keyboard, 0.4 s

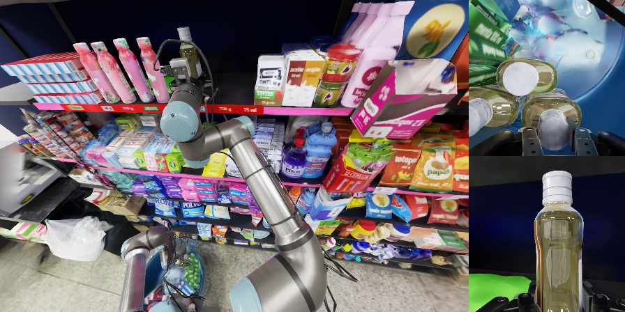R -154 171 584, -7 0 100, 100 0 7, 52. L -669 1597 359, 0 100 0, -100 0 1, 35. Camera 1773, -6 70 71, 100 8 0

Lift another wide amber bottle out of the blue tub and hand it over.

R> a1 f5 w4 x38 L> r19 x34
